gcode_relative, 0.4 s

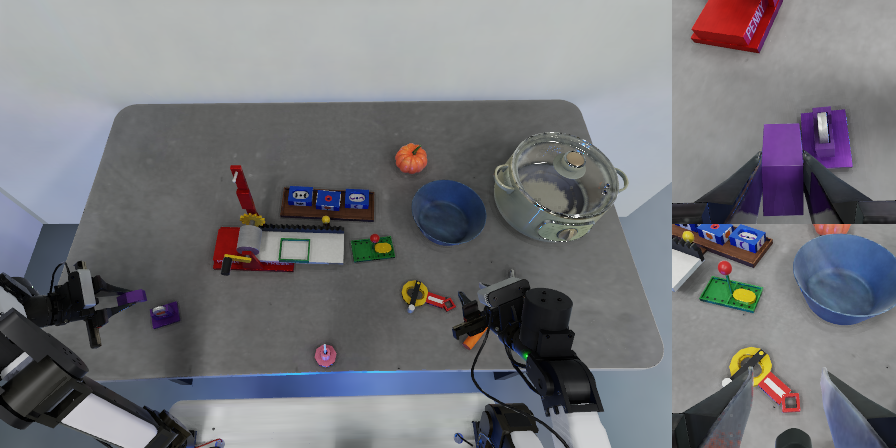R 237 -258 180, 72 25 -64, 34 -94 1, 40. L 269 424 94, 36 -60 -71, -93 -30 -22, 23. Camera -2 3 914, 47 -1 -88, -3 -100 0

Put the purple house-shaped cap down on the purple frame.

T1 G91 G1 X0.0 Y0.0 Z0.0 A0.0 B0.0 C0.0 S40.6
T2 G91 G1 X0.1 Y-0.2 Z-0.2 A0.0 B0.0 C0.0 S0.0
